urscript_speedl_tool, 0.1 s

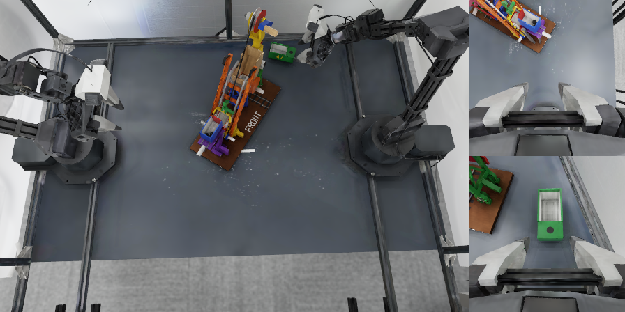R 208 914 659, -68 71 18, 27 1 96, 61. L -285 670 307, 50 87 0, 0 0 -100, 48. Camera 968, -1 95 30, 100 1 0

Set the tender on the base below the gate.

speedl(in_tool([0.005, -0.002, 0.054, 0.00, 0.00, 0.00]), a=5) # right
rq_move(1) # right
speedl(in_tool([0.000, 0.000, 0.000, 0.00, 0.00, 0.00]), a=5) # left
rq_move(62) # left
